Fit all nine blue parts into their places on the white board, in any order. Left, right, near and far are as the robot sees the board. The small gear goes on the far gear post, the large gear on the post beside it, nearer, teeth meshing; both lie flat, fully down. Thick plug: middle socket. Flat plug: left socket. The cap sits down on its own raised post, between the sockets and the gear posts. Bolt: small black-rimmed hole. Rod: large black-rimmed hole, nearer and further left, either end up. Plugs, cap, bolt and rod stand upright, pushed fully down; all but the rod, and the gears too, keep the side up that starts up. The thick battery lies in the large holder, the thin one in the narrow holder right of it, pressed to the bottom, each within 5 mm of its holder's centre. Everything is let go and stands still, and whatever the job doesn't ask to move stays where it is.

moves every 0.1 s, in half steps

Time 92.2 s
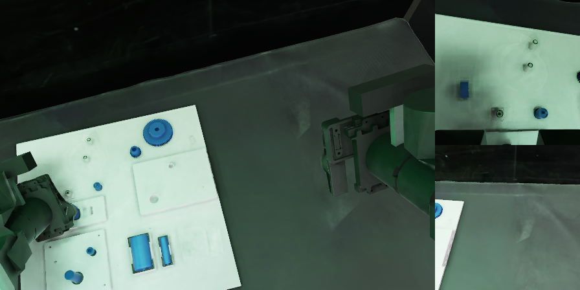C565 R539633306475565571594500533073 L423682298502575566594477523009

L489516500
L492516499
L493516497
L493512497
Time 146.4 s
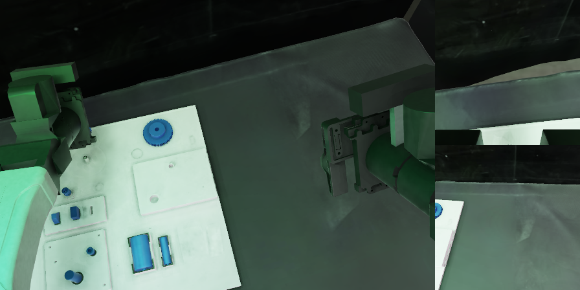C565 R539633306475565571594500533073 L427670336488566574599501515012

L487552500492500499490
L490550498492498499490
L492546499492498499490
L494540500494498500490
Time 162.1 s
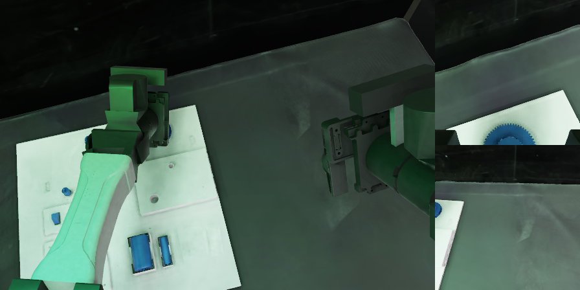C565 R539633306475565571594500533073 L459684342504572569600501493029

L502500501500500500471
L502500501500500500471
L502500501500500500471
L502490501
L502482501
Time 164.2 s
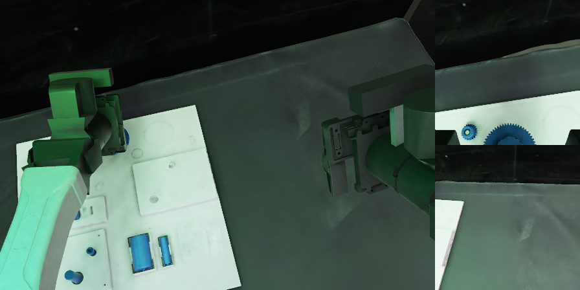C565 R539633306475565571594500533073 L439673331491573568599501511029

L442462461509488499490
L450468464509490499490
L459476467508494501490
L466482470506496500490
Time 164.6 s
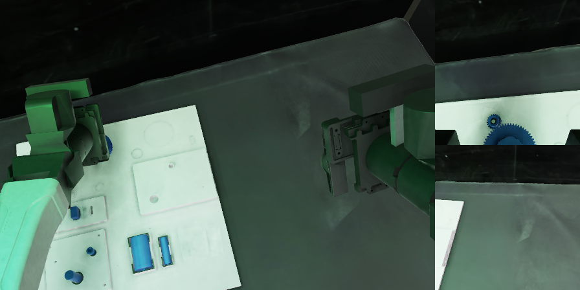C565 R539633306475565571594500533073 L431674327488572568599501516029

L473482475506498500490
L477480481508500501490
L482476487508500501490
L485474488508502501490
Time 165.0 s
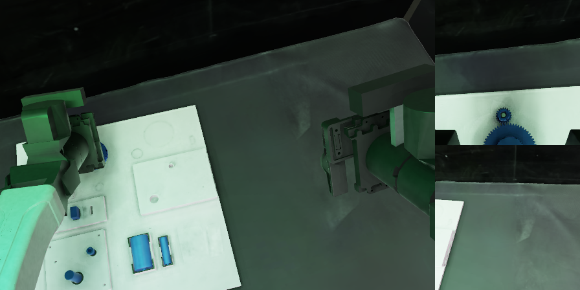C565 R539633306475565571594500533073 L429678326486572568598501518029

L486472491508502501490
L489474489506502500490
L486478491506502500490
L486480491506504500490
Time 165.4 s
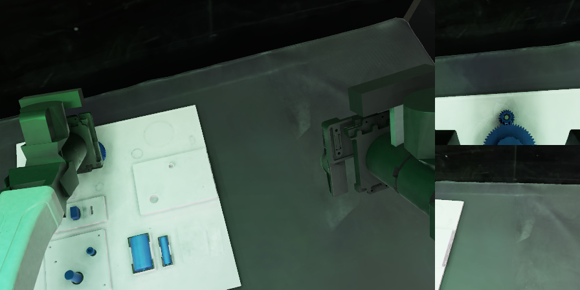C565 R539633306475565571594500533073 L428678326486571569598501519029

L487482489
L490484488
L493482489
L497480490
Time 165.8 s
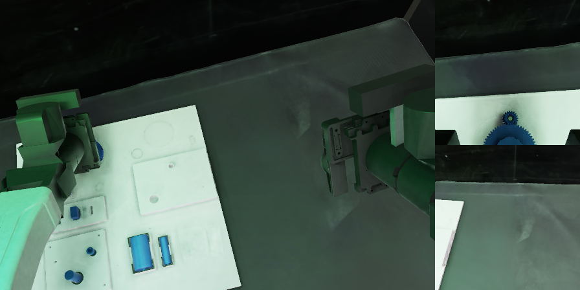C565 R539633306475565571594500533073 L427678326486571569598501519029

L498482489
L496482488
L496482488
L497478490
L498478495
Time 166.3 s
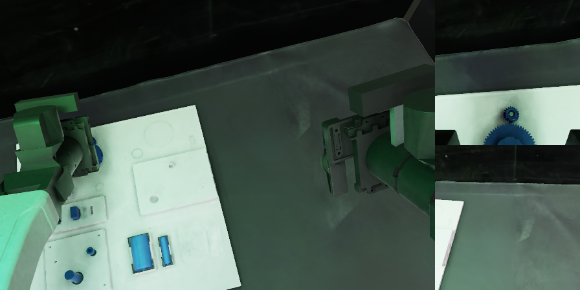C565 R539633306475565571594500533073 L426679325487571569598501518029

L500478500
L499484502
L500492500
hold
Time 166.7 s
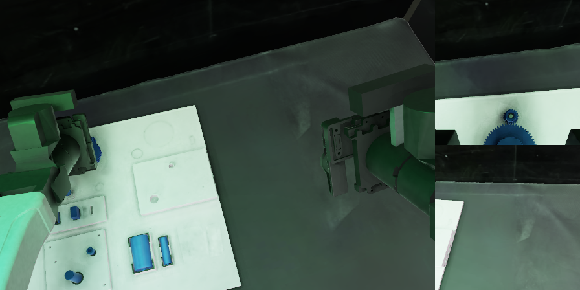C565 R539633306475565571594500533073 L426676325487570571599501517029

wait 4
L497504501500496500490
L493508502
L491512501
L489518500
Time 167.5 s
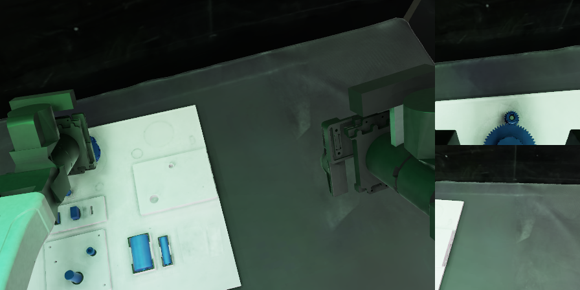C565 R539633306475565571594500533073 L426676325487569571599501517029

L492520499
L494522498
L497522497
L497522497
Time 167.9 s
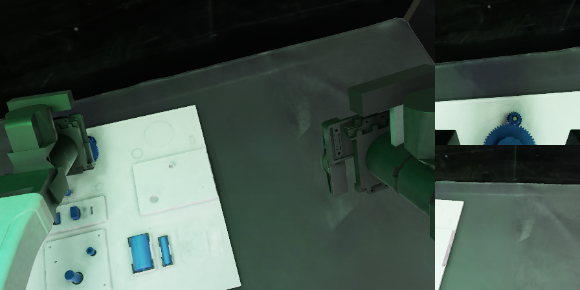C565 R539633306475565571594500533073 L425676325487568572598501518029

L497520497
L499520497
L499520497
L499520497
L498518499
L498518499
L500518500
L500516500
L500510500
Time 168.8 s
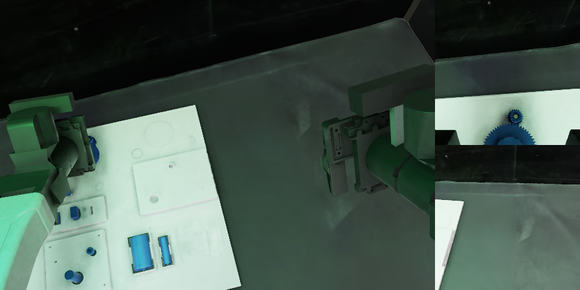C565 R539633306475565571594500533073 L425678325487570571598501518029

hold
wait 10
L500502500500498500490
L500508500498498499490
L500512500
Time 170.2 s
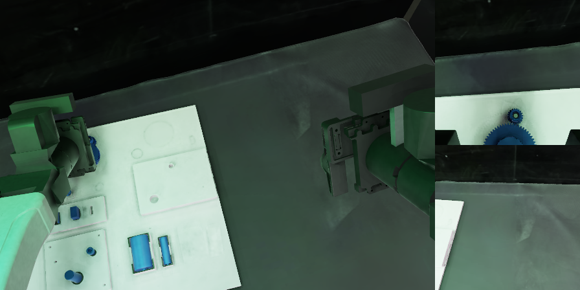C565 R539633306475565571594500533073 L425679325487570570598500518029

L500514500
L499510502
L499510502
L499510502
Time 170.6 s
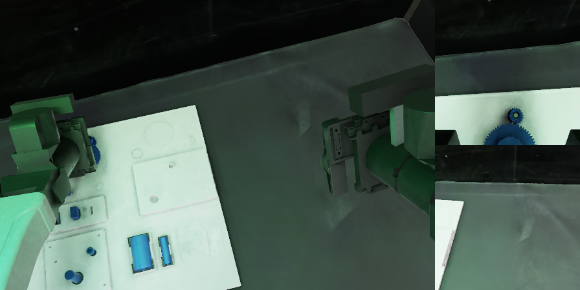C565 R539633306475565571594500533073 L425679325487570570598500519029

L499510504
L499508502
L499508502
L499508502
L499508502
L499506502
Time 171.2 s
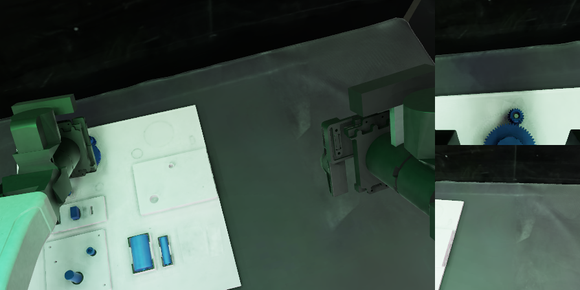C565 R539633306475565571594500533073 L425680325487570570598500519029

hold
hold
L500496500
L502494501
L502496501
L500496500
L500494500
L500496500
L502496501
L500496500
L500496500
L500496500
L500496500
L500496500
L500496500
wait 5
L499500502
L499504502
L499508502
L499512502
L499516502
L499520502497500501490
L500522500
L499526502
L499526502
L499526502
L497526501
L497526501
L497526501
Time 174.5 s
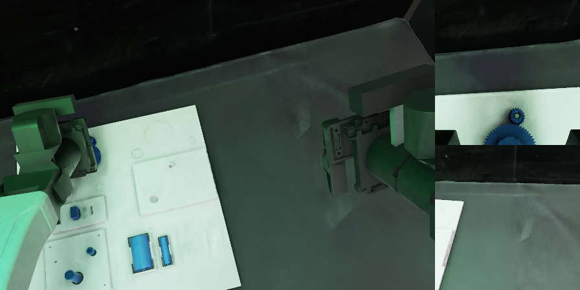C565 R539633306475565571594500533073 L425681325486571570598500519029

L498526499
L498522499
L498514499
L500506500
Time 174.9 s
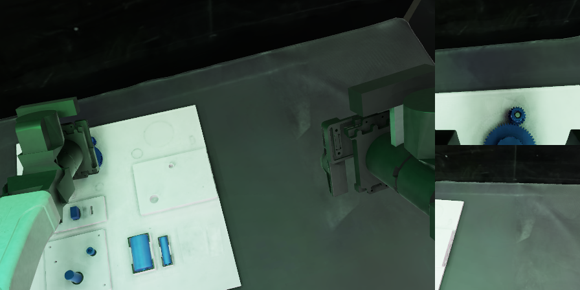C565 R539633306475565571594500533073 L425684325486571569598500519029

L500504500
L501504498
L499504497
L499504497
L499504497
L501504498
L501504498
L499504497
L499504497
L499504497
L501502498500500500507
L500498500
L500498500500500500514
L500498500500500500513
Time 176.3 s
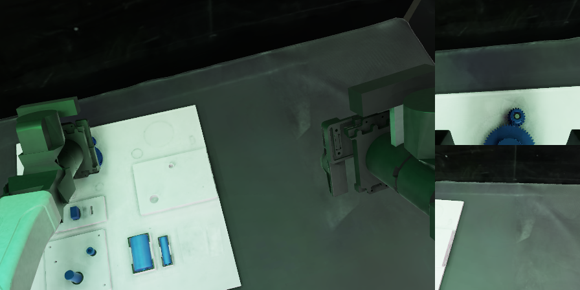C565 R539633306475565571594500533073 L424683326486571569598501519039

L501498498500500500509
L505500498
L505500498
L505500498
L505500498
L505490498
